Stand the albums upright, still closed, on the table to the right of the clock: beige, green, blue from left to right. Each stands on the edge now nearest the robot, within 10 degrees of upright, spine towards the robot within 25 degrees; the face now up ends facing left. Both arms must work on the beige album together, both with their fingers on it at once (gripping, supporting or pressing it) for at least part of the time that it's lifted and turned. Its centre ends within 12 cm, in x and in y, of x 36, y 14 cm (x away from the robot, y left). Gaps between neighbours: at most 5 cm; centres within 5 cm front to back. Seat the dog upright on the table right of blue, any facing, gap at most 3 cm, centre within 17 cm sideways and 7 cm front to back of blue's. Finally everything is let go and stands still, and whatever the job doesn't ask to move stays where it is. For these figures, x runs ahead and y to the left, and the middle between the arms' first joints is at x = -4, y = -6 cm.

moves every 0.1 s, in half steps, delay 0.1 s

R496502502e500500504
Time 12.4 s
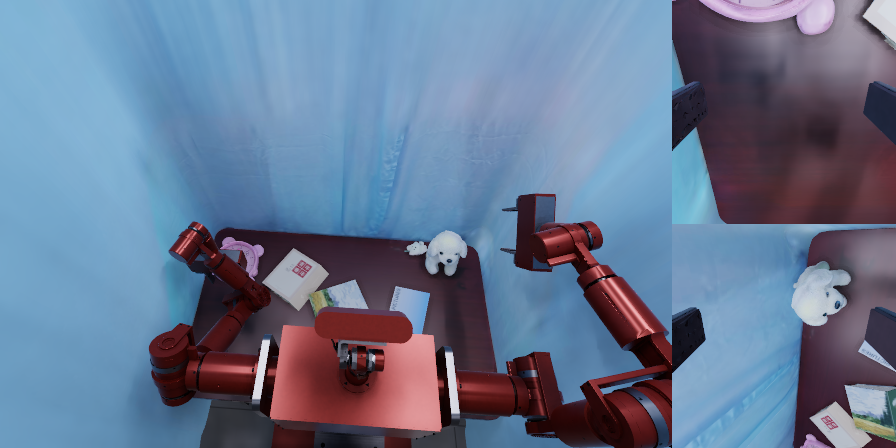C556 R612693377503582557497557418094e608621266 L415774376501600499600499495094e446749351

R487506513500498500500e497498514 L504498502
R474516524498498504500e496496528 L504498502
R460528533497500508500e495494542
R444540538497498510500e494496555
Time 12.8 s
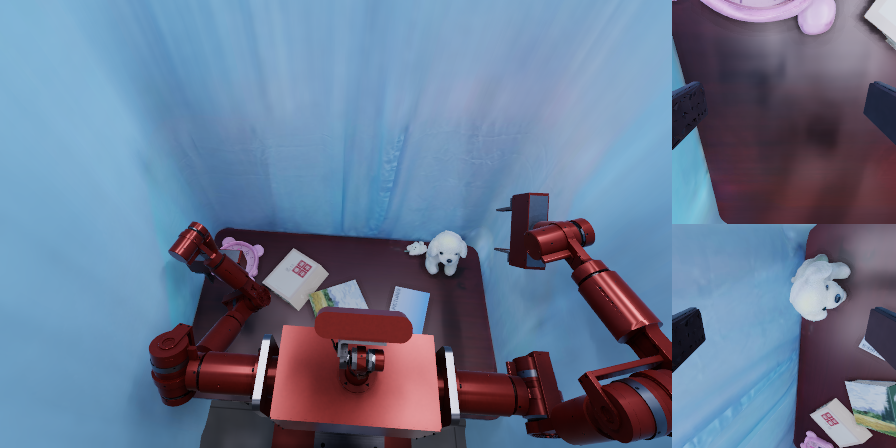C556 R608697379501583555495555417094e608620270 L415774376501600499600499495094e446749351

R431552543495498512500e494498567
R417564546493498517500e493500581
R401576545489498521500e492506593
R386588538486500525500e491512603
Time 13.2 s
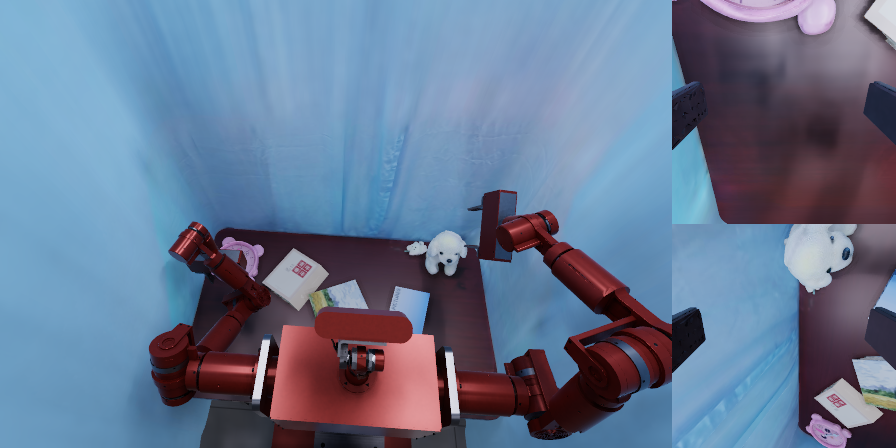C556 R592709388490586551489550414094e607620285 L415774376501600499600499495094e446749351

R372598531484502529500e489522609
R359606520482504535500e490532615
R346610506477504540500e488544621
R337610491473508542500e486558623
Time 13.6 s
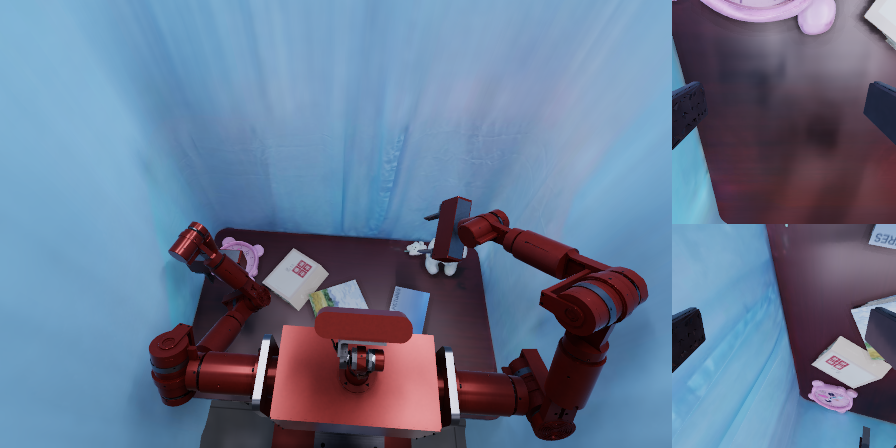C556 R564730393470587540475533409094e605626308 L415774376501600499600499495094e446749351

R330608475467512544500e486570621
R323602460463516549500e486584619
R322590446457520551500e484598611
R321576436453524551500e483610603
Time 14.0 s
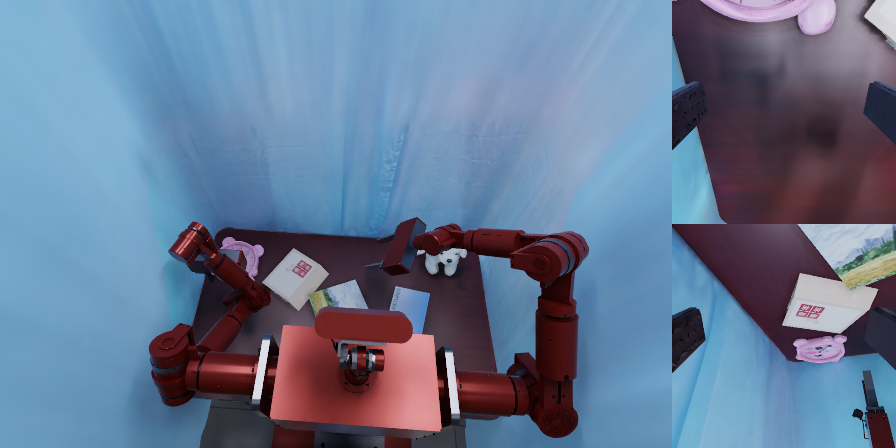C556 R528751387444580523458498409094e603641333 L415774376501600499600499495094e446749351

R325560432448530554500e480622594
R333540427444532554500e481632581
R345526430437536552500e478638566
R355512438433538551500e477646552
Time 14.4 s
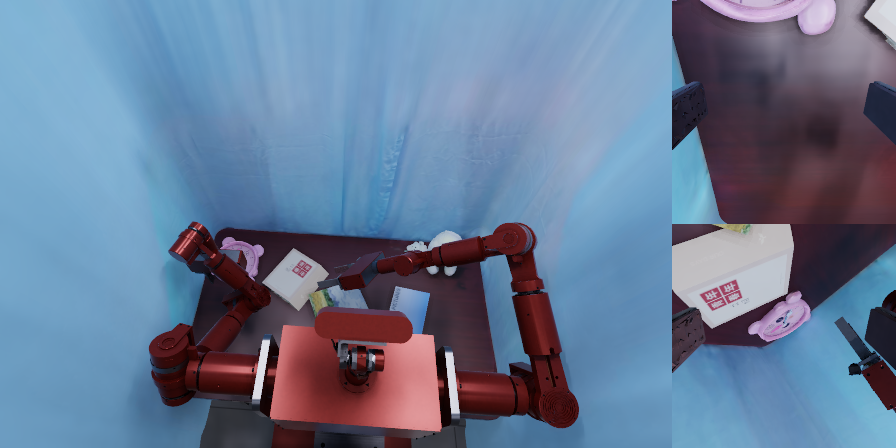C556 R492762372420559511450445433094e599667351 L415774376501600499600499495094e446749351

R374502448427544549500e476648538
R391496461427546545500e475646520
R406494474425546541500e474646506
R423498489422548539500e473642492
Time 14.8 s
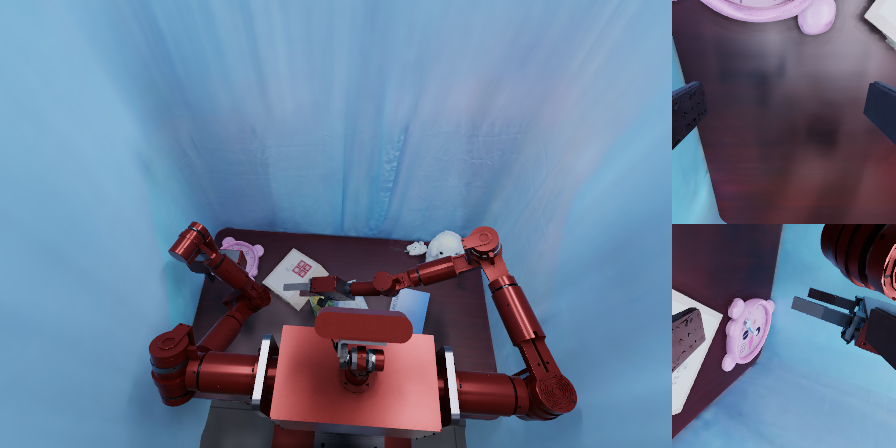C556 R467762363407535514463407490094e595697358 L415774376501600499600499495094e446749351

R440506500422550537500e472636478
R456516507422548533500e474628468
R471526512424548529500e475620458
R483536513426546525500e475608452
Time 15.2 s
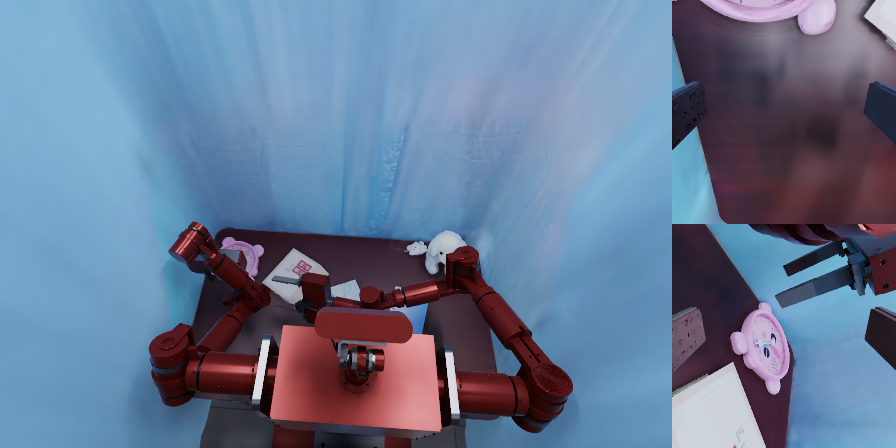C556 R456763363408524532496415553094e590725354 L415774376501600499600499495094e446749351

R493548511429544521500e476598445
R503556508433542517500e476586443
R508560503437540514500e478576441
R510562497443538512500e478564443
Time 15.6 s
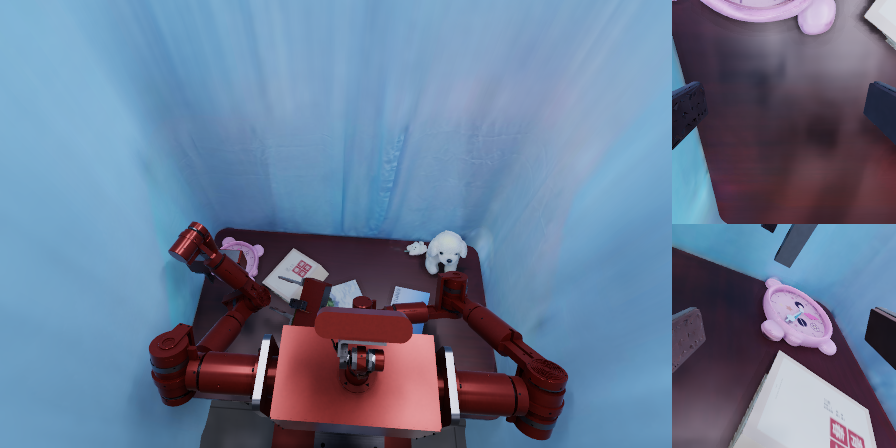C556 R455773366417531547530454584094e586745343 L415774376501600499600499495094e446749351

R511562491449534510500e480554447
R513558489456528507500e485544451
R513550487464524504500e487536459
R511542487470520504500e488526467
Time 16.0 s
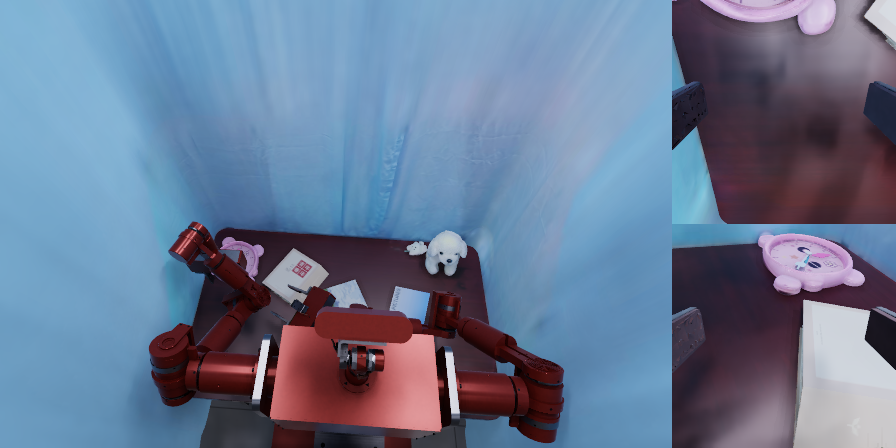C556 R458786364426544551552489585094e582756333 L415774376501600499600499495094e446749351

R507530489480514503500e492518476
R504518494490508501500e495510486
R500506498e496502494
hold
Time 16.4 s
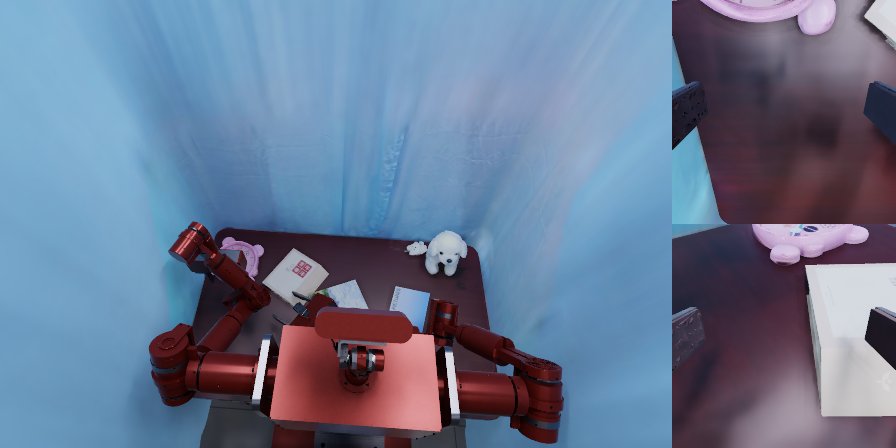C556 R459791363430549552560501580094e581759328 L415774376501600499600499495094e446749351

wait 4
L502502506500506500500e502500500
L509504521500520502500e504500498
L521508541502538504500e508500495
L536514560504556504500e512500493
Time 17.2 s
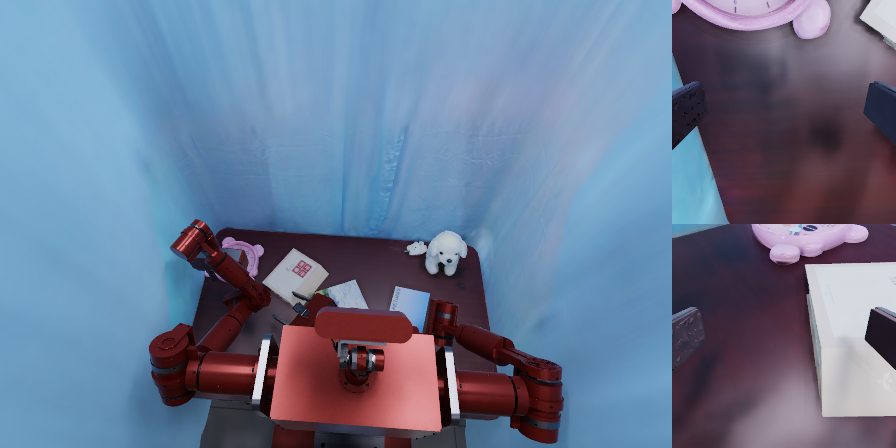C556 R459791363430549552560501580094e581759328 L416774379501600499599499485094e446749351

L557520572504570504500e516500493
L580526579506580500500e517500491
L606532579506584496500e517498491
L629538569505584490500e517498491
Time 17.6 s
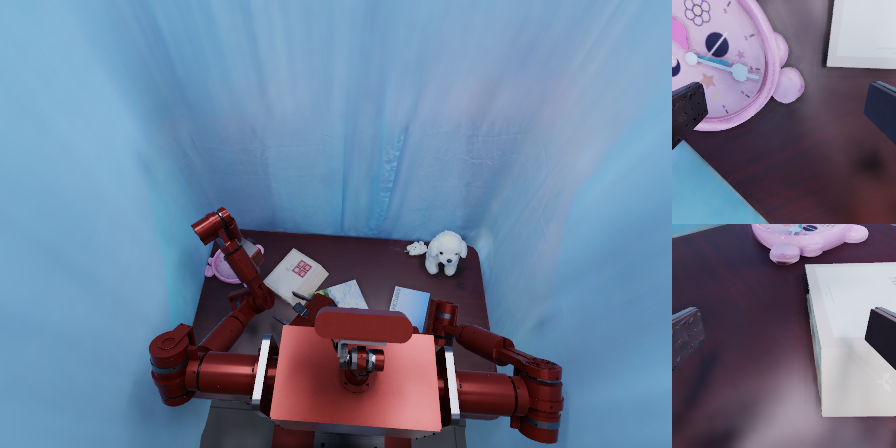C556 R459791363430549552560501580094e581759328 L430779395500600503577502436094e449748350

L646540550505584484500e519498491
L656542529503578482500e519500489
L655540510503570480500e517500491
L642534494501560478500e515500491
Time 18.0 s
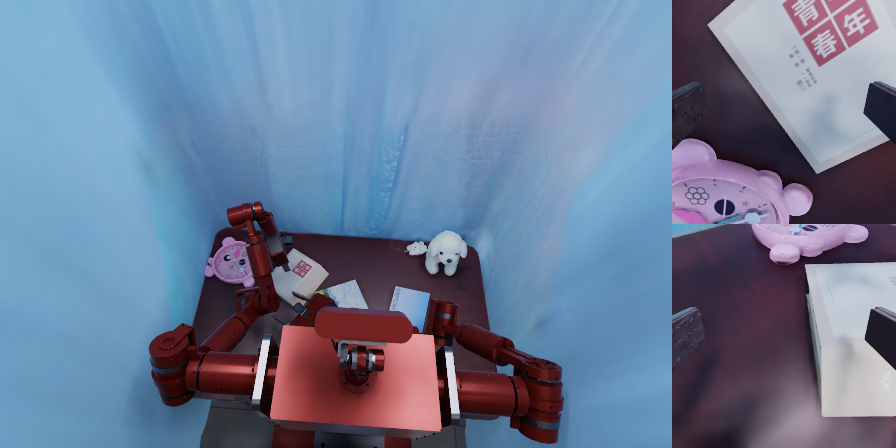C556 R459791363430549552560501580094e581759328 L461787404514599502528498404094e453748348

L619528484499546480500e512498493
L589520482497534484500e508498495
L551510488499520490500e506498498
L518502495500506496500e502500498
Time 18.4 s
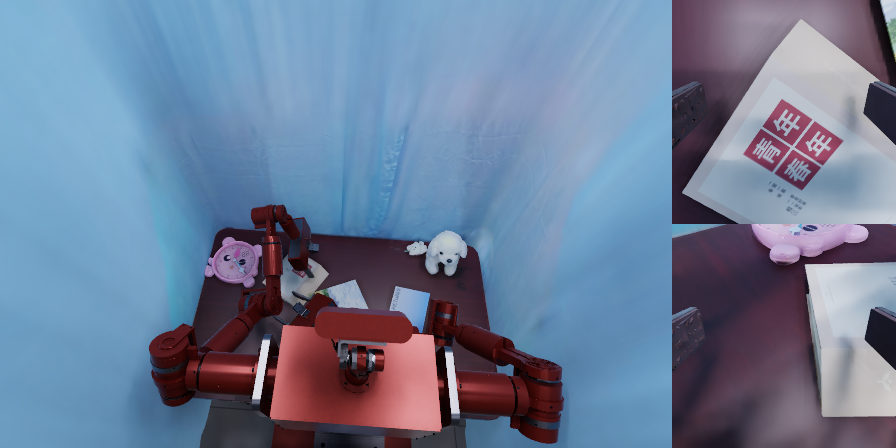C556 R459791363430549552560501580094e581759328 L484793401526596494496495400094e455748346

L504500498
hold
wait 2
L502500502500502500500e500498502
L507500508502510500500e500494506
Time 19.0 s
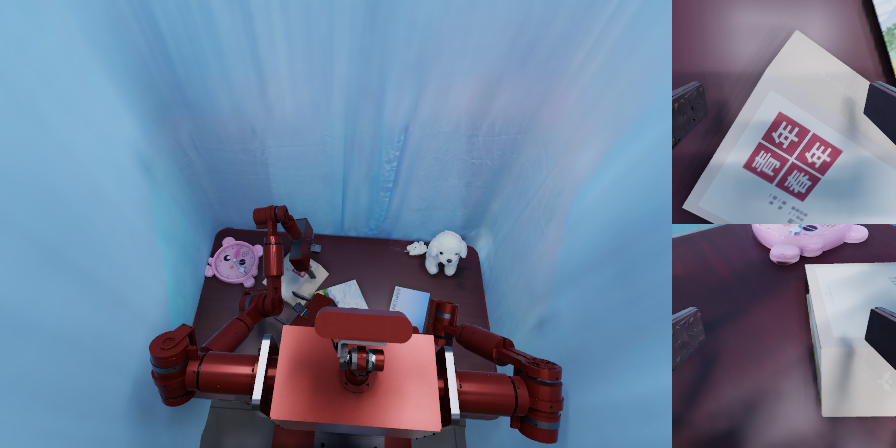C556 R459791363430549552560501580094e581759328 L485794401527596494494495400094e456748346

L513498513506520502500e501486510
L521496521510530501500e501480516
L526496524510538503500e501472522
L530494526512546503500e502464526
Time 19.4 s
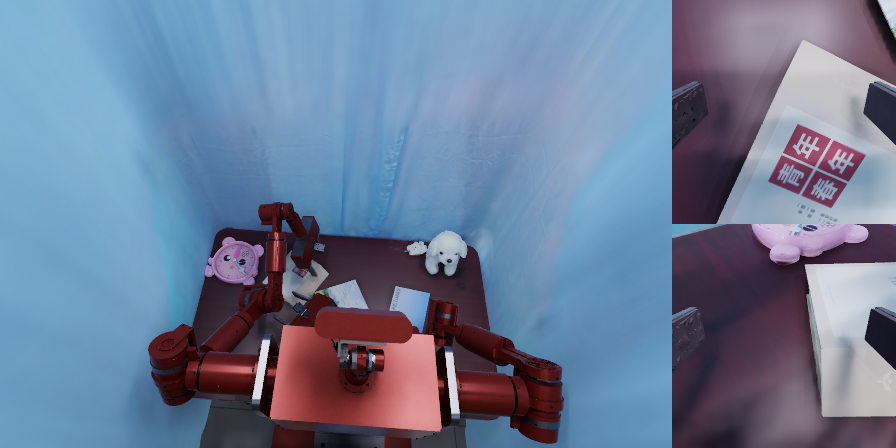C556 R459791363430549552560501580094e581759328 L488793404525597494477500403094e456745349

L532492528514552503500e502458528
L532494528514556505500e502452528
L532494528515562507500e502446530
L530494524515566507500e502440530
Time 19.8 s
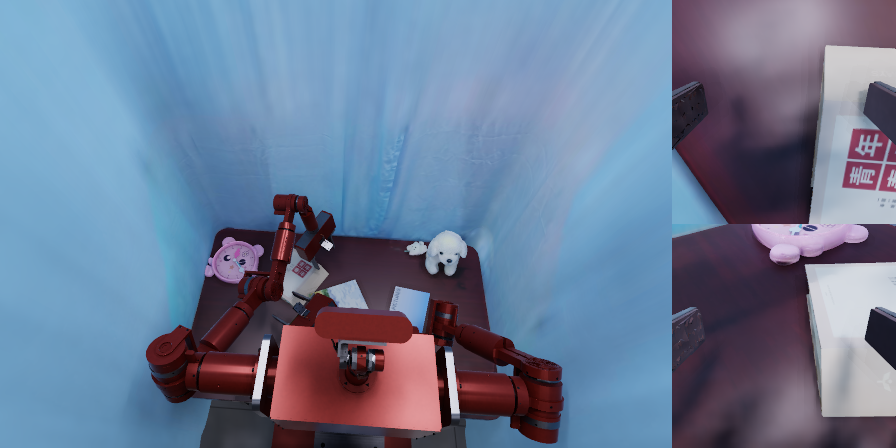C556 R459791363430549552560501580094e581759328 L495793409519598494440507420094e456736354

L526496522513566507500e502438528
L521498517513566509500e502434526
L513496513513568509500e501436522
L507498508509568509500e501432520
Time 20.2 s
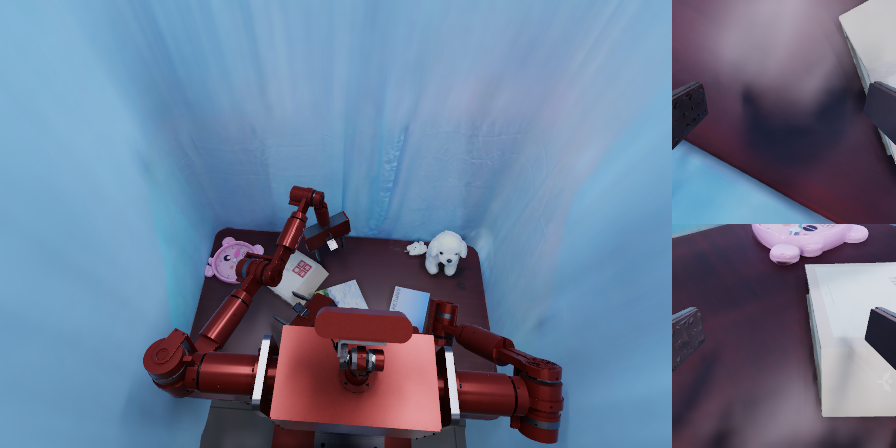C556 R459791363430549552560501580094e581759328 L500792413511599496408508461094e457723360

L498500504507564512500e499426518
L490498503507562512500e501432512
L486498497505560510500e503440508
L480500495503554510500e504438504
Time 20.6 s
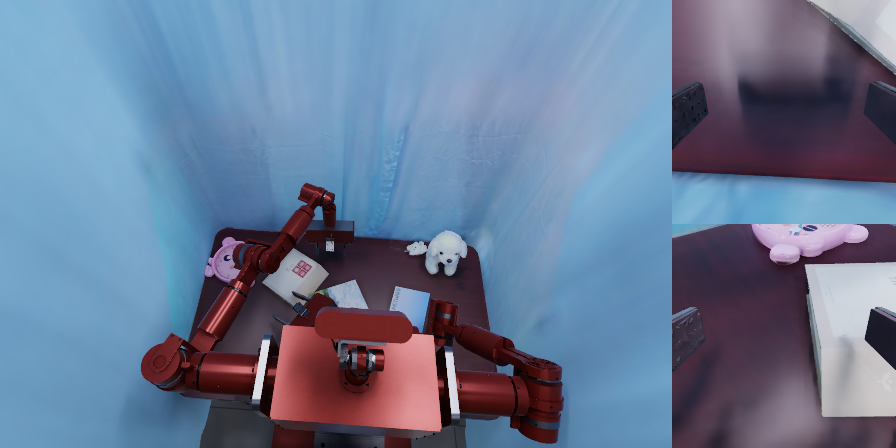C556 R459791363430549552560501580094e581759328 L499793413501600497400501509094e457709363

L474500494501550510500e506440500
L471498492501544510500e506448498
L473498492501538508500e502456498
L473498492499532508500e502464496
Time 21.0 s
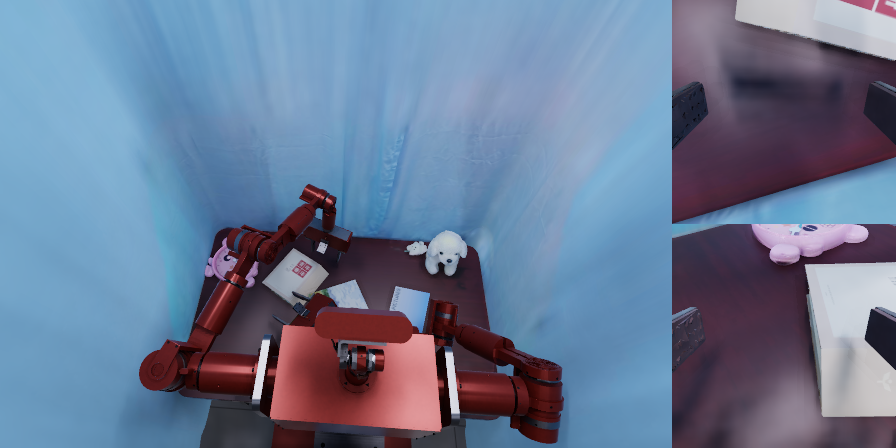C556 R459791363430549552560501580094e581759328 L494793411494600499410495543094e457698363

L477498492498526506500e504472496
L483500493498518504500e500476498
L492498497500510502500e500486498
Le500492500
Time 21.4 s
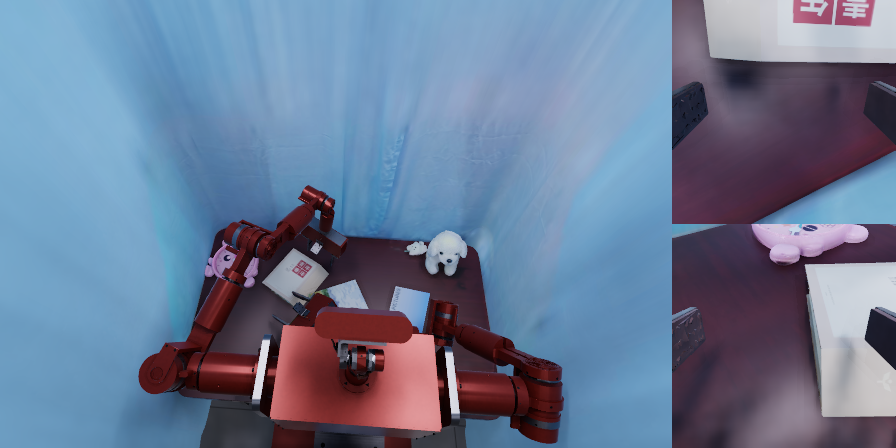C556 R459791363430549552560501580094e581759328 L489793410489599499419492558094e457692363

hold
hold
hold
hold
R500500500500500500460 L500500500500500500460
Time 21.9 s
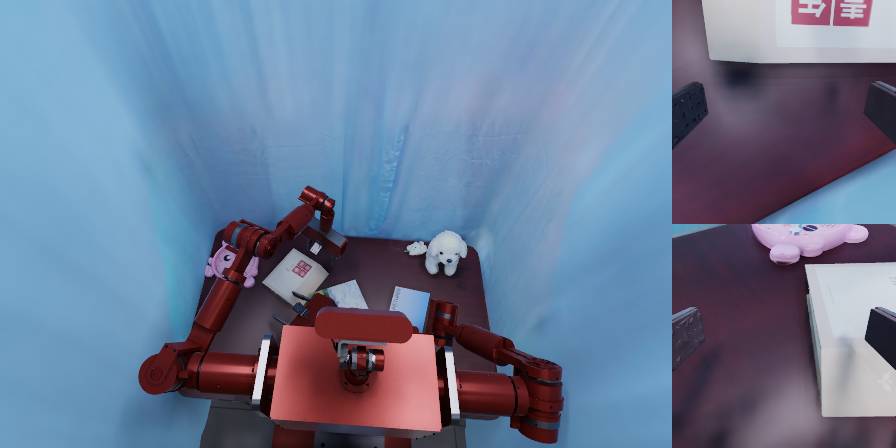C556 R459791363430549552560501580094e581759328 L489793410489599499419492558094e457691363

R500498500500500500460 L500500500500500500460
R500500500500500500460 L500500500500500500460
R500500498500498500467 L500500500500500500469
R500500500500500500479 L500500500500500500480
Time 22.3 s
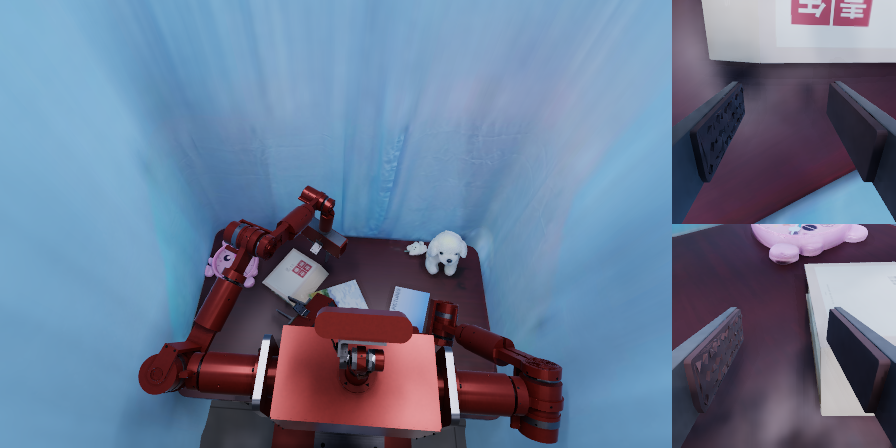C556 R459791363430549552560501580042e581759328 L489793410489599499419492559043e457691363

R500500500500500500492 L500500500500500500492
hold
hold
hold
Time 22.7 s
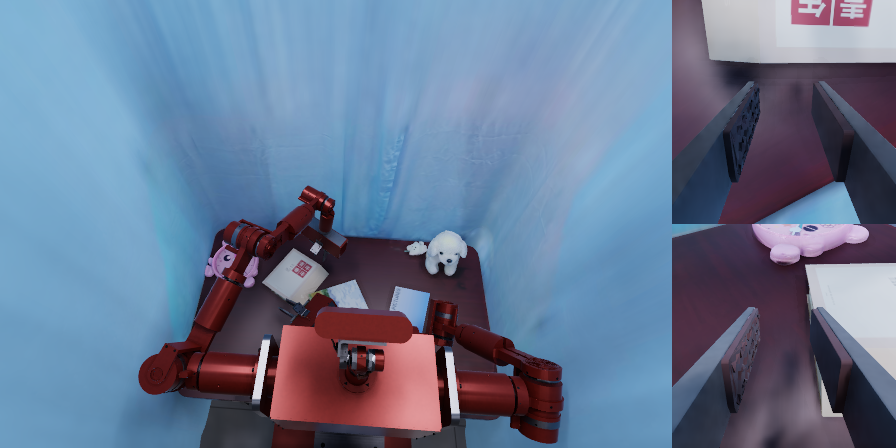C556 R459791363430549552560500580029e581759328 L489793410489599499419492559030e457692363

hold
R500512502500500500472 L504510504500500500471
R500524502500500500472 L509518507500500500471
R500528502500502500487 L511522507500502500486
R500526502 L506526502
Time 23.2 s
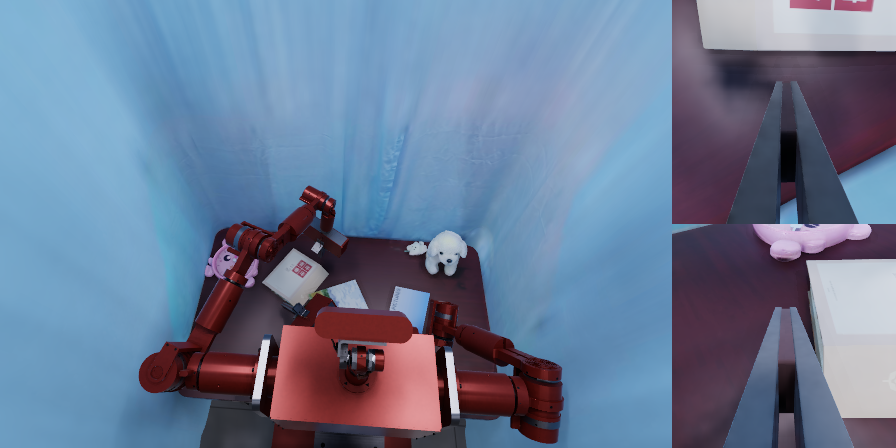C556 R459794363430549552560501580000e581760327 L491794412489599501420491559000e458695363

R500524502 L500530498e494536504
R500520502 L498528498e492534505
R507512510e507512489 L491518491
R513504519e514510497 L487508481
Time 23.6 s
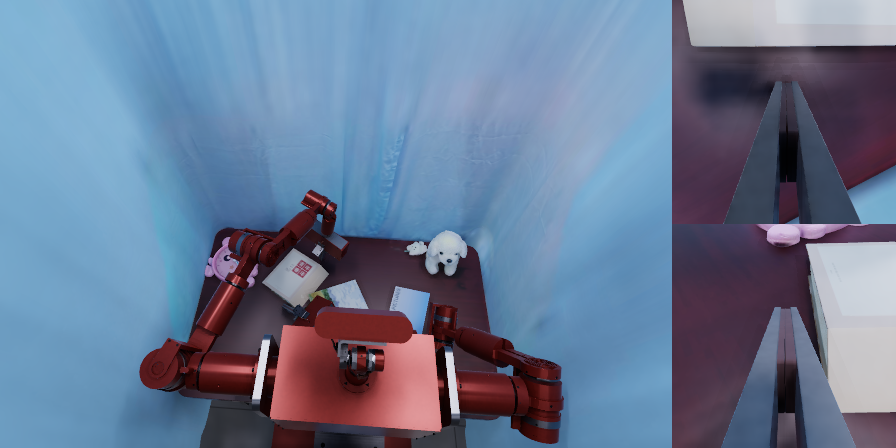C556 R459798364430549552560500580000e581761326 L491800411489599500420491560000e457700363

R517504521 L485500479
R517502521 L485496481
R515500519 L487496485
R511500515 L489496487
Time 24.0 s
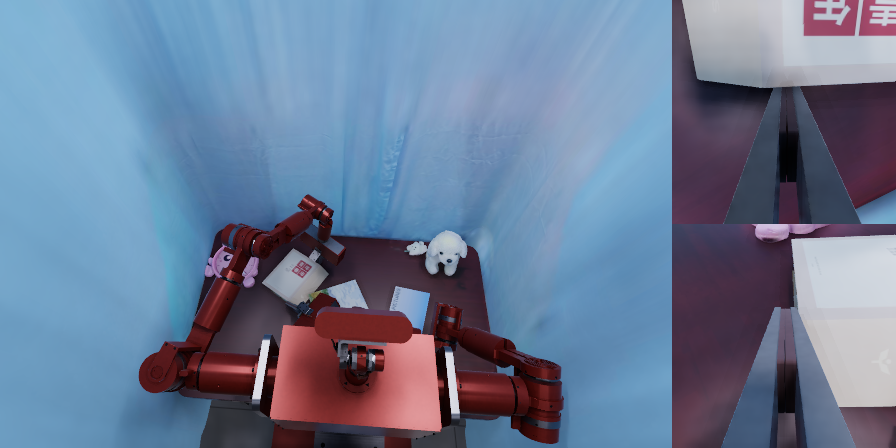C556 R462799366429549551560502580000e584762326 L488800408490599501420491560000e454693364

R504502500500498498500 L485498483494496502500e482500507
R497502484500496498500 L480500477490494507500e485514509
R495502480500496498500e499510486 L476504472489494509500
R493502480502496498500e499510486 L478502471488494507500
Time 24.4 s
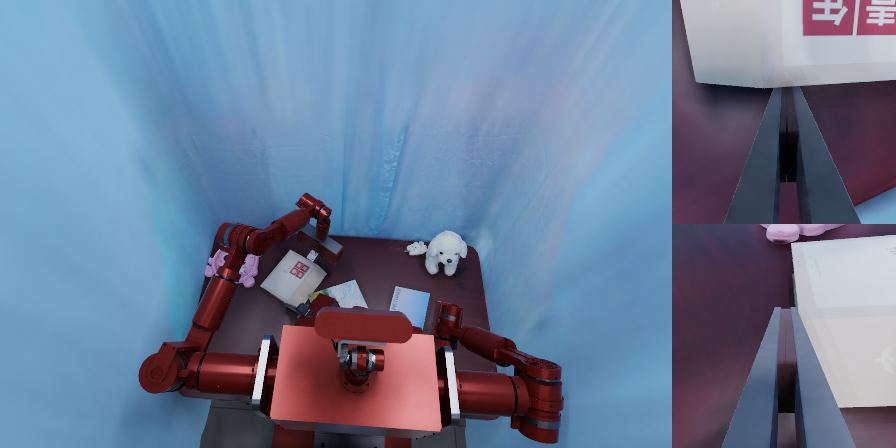C556 R461798363428549548557503582000e585762327 L486799406488599498419491557000e451692365

R495504480500496500500 L478502471488494507500
R495502482500496500500 L478502471488494507500
R495502480500496498500 L478502471488494507500
R495502482502496498500 L480500473490494507500
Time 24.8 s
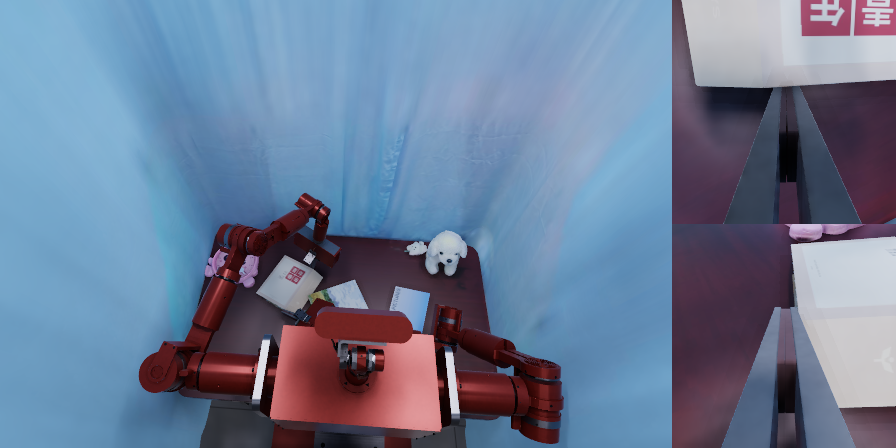C556 R459798358426549545553503585000e584763325 L481800401484598491417492555000e451693366

R495502482502496500500 L480500473490494507500
R493504482500496500500 L480500471488494507500e486518507
R493502482500494498500 L480502471488494507500e485522509
R495502484e497510484 L480502475490494507500
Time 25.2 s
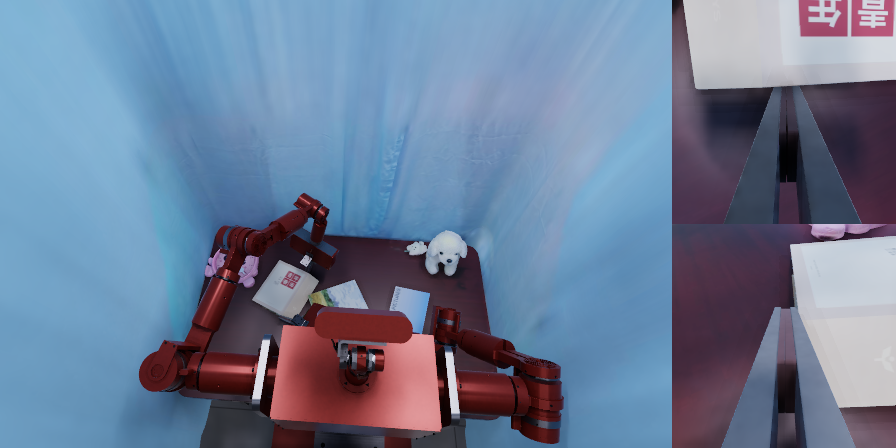C556 R456798353424549542550503587000e583764324 L477800397480597484415491552000e450695366

R500504496e499512482 L489488485498488504500
R504504506 L496478494504484504500
R505502510500500496500 L496472498508482503500
R505504508 L498476496508484501500
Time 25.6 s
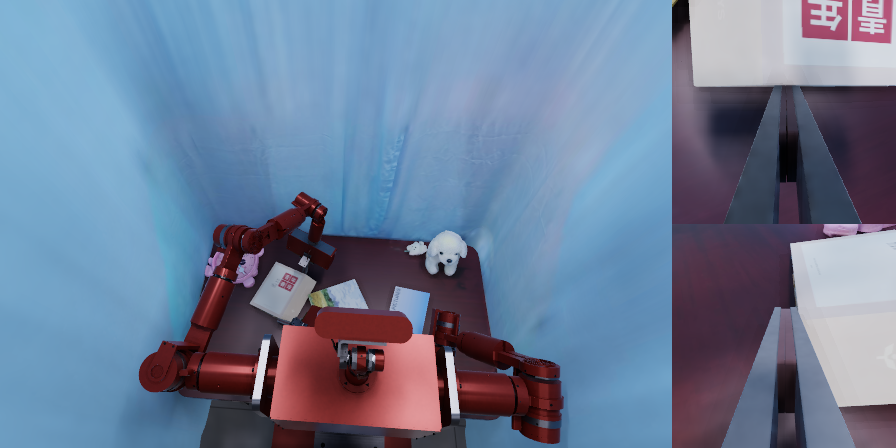C556 R456798351423550540548503588000e583765322 L475797395479596483411489544000e448693367

R507504514e502502500 L498474504506484502500e484480503
R509504521 L499474508506482504500e486490503
R510504523500500496500 L501476508506482504500
R509504521 L502478506506484502500
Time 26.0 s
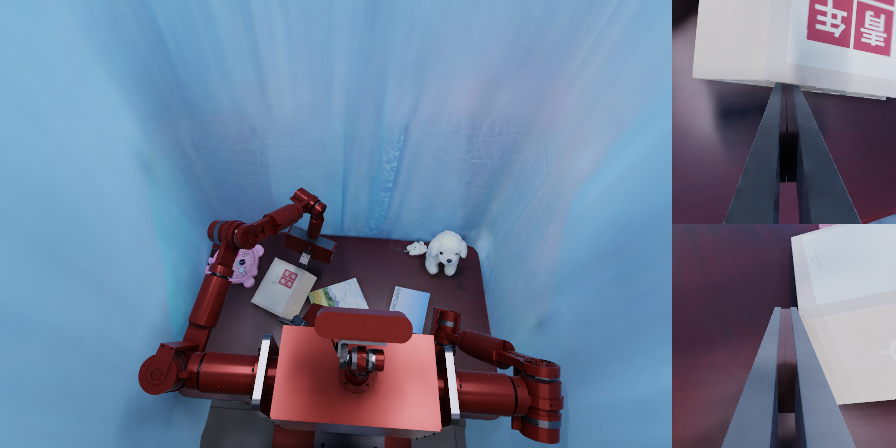C556 R457799353424551540548503588000e583764324 L475792397480597487406485532000e445687367

R512502523 L501480510506484502500
R514504527500500498500 L501480512506482502500
R514504529 L501478512506482502500
R512502527500500498500 L501480512506484502500
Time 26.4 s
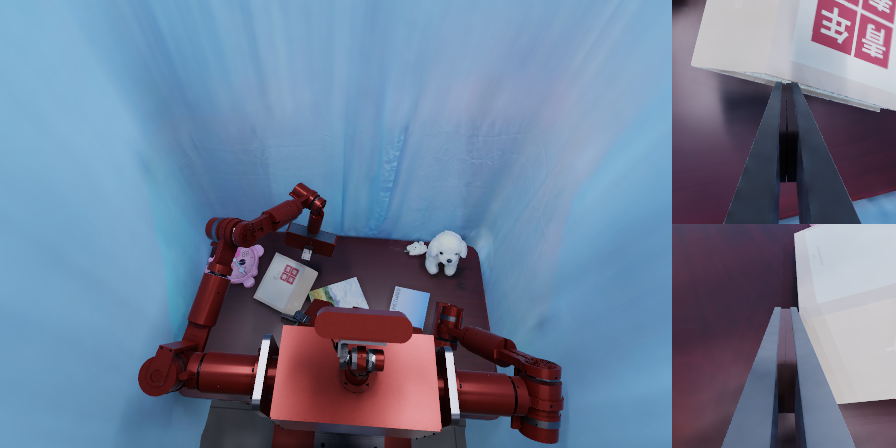C556 R458799356424552539547503588000e585762327 L476787400482598490403484519000e445684367

R512504527500498496500 L503482512506484502500
R514506529e511494511 L503480514506484502500e492500503
R516506531e511498507 L503478516506484500500e492500503
R516506527500500498500 L501484512504484500500
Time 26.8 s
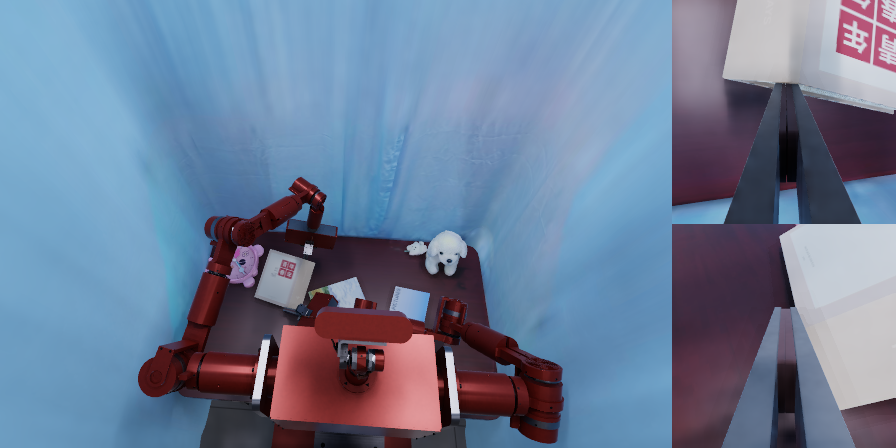C556 R460799361424553538546502589000e587760330 L477782404482598493402483507000e445683366

R514504529 L501482512506482502500
R514502531500500496500 L501478512508480501500
R516504531 L501478512508480499500
R514504527500500498500 L501482510506484500500
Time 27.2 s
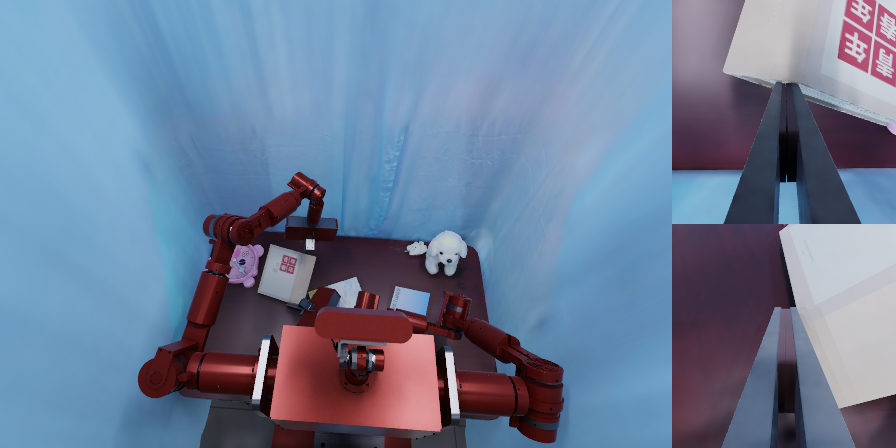C556 R462800366424554537545502589000e589757334 L477778407483598496402483492000e445680366

R512502525500498496500 L498480504506482500500
R514502525 L496476502508478499500
R512502523e507494508 L496476502508478499500e486480499
R509502515502500496500 L493480492508480499500e480476497
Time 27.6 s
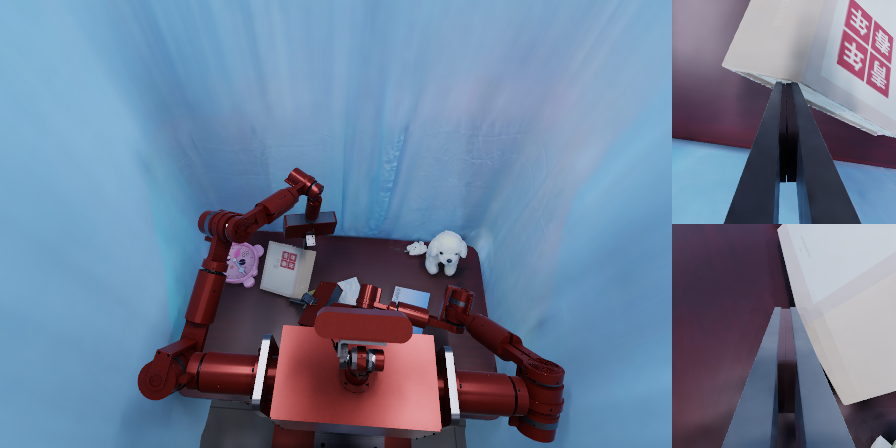C556 R464800370425556535544502590000e590755337 L477773409484599499404484477000e443675365

R507502510504500494500 L491480485508480499500
R504502506504500494500 L489478485508480499500
R502502506 L491484487506486500500
R502500504504500496500 L491486485506486500500
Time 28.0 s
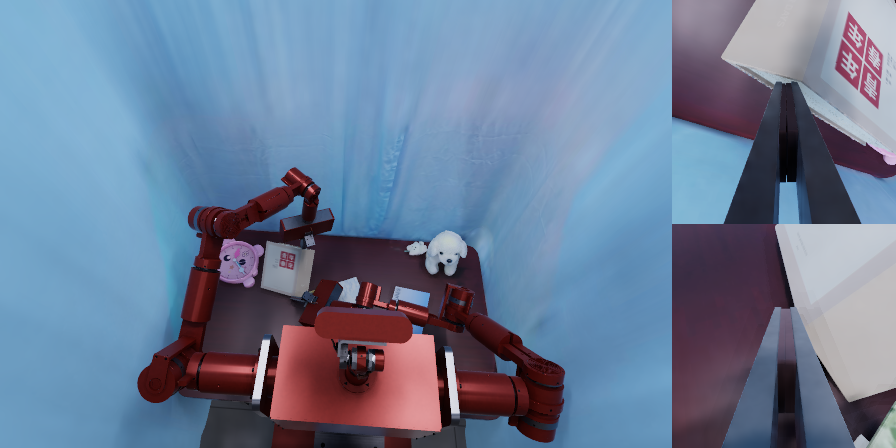C556 R465800372427558536543499590000e589754337 L475769406485599503408487462000e439668363

R502500502506500494500 L489486481508484499500
R502502502506502494500e491510489 L487484479508484499500
R500500502506502496500e491512487 L489484479506484498500
R500500500506500496500 L489486479506482498500e477474490
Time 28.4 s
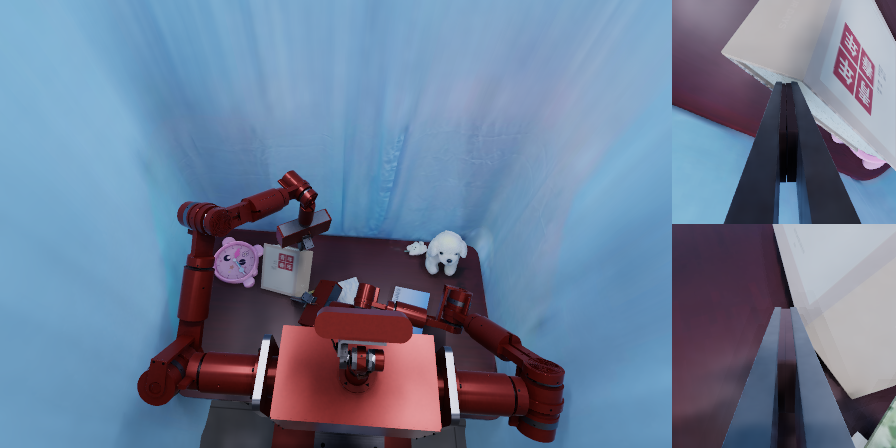C556 R465801372429559538544495590000e588754336 L473766403486599507413491452000e436661360

R500500500508500495500 L487486479508482497500
R500500500508500493500 L486486477508484497500
R500498500506500496500 L489488479506486500500
R500498502506502496500 L487490479506486500500
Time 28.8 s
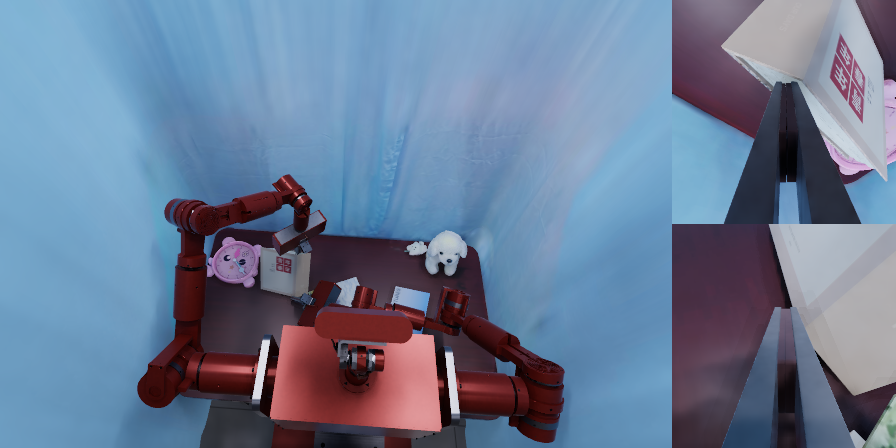C556 R466801372432560541544488589000e586755335 L471763398487599510420496441000e432654357

R500500502506502496500 L486490477506484498500
R500500502506500496500 L486490477506484498500
R500500502504500496500 L487492479506484498500
R500500500 L487492479508484497500
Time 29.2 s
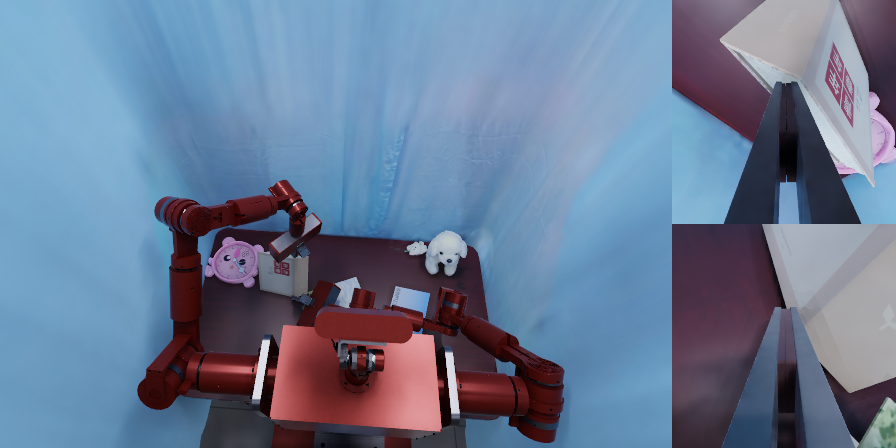C556 R466801372434560544544483588000e585755335 L469761393488598513427500431000e430649353

R500500496502500496500 L486494477508484497500
R498500494504500496500e489508487 L484494475506484498500
R498500494e489510485 L486494477506486498500
R498500494500502498500 L486494477508486497500
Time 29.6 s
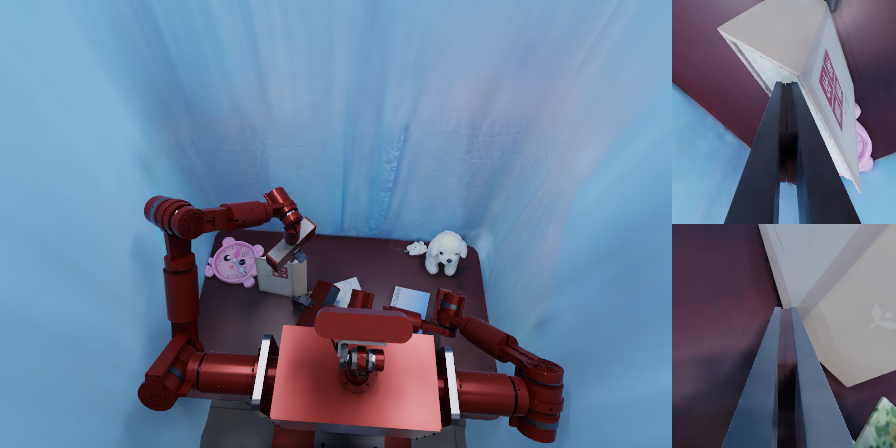C556 R466801372436561546544480588000e583755334 L466760388488598516436505423000e429643348

L484496477508484495500
L489498485504490498500
R500500498500500498500 L491498485504490498500
R500500498 L489500479506486496500
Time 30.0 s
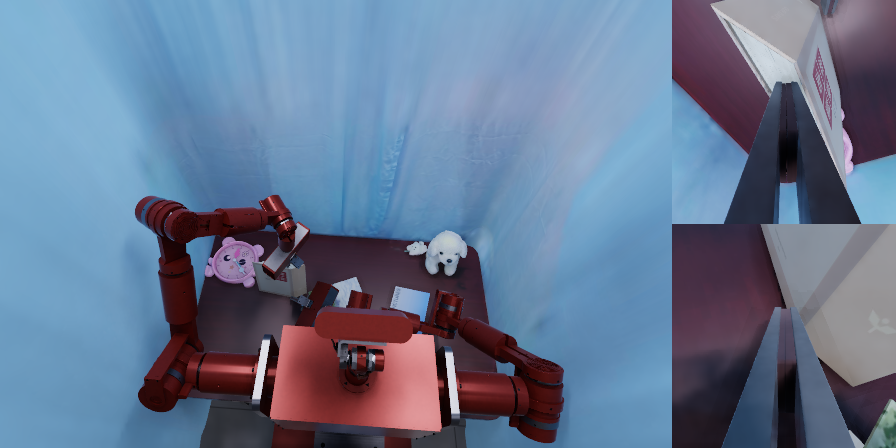C556 R466800372436562546544480588000e582756333 L464759384489598519444510418000e429639344

R498502496 L486500477508484495500
R496500494 L486500477508484495500
R498500494 L489500483506488498500
R498500496 L493500488504492498500
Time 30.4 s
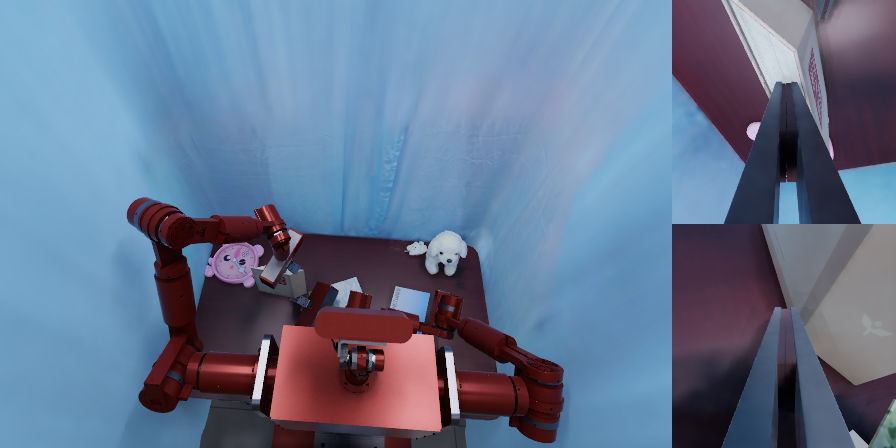C556 R465801371437562546544479587000e582756333 L461760379489597522454515412000e429635339

R495500490 L498490494e484498499
R491498483e489510483 L498478498e476498502
R497490480e491510485 L502484502496500500540
R501480482 L502494500492500501540
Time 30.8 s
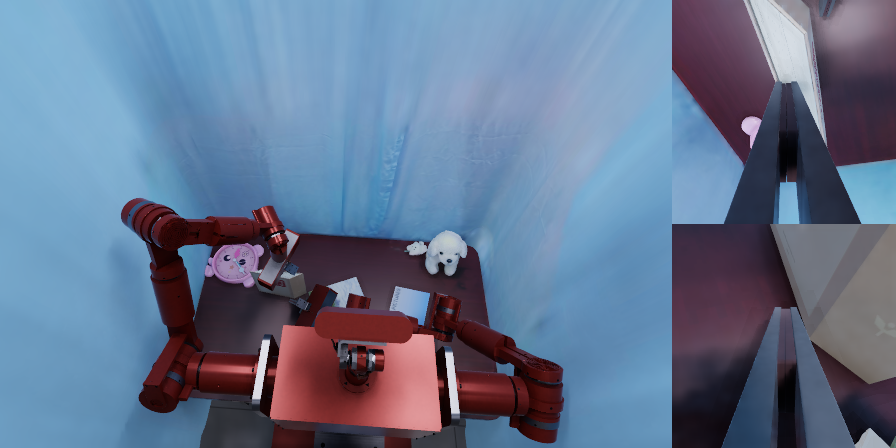C556 R464800368437562546544480587000e581757331 L460757378489597523457516411006e427635338

R503478486 L500498500492500501540
R505478486 L500498500494500500540
R503486490 L502500500496500498524
R504488496 L502500500496500498507e483512517
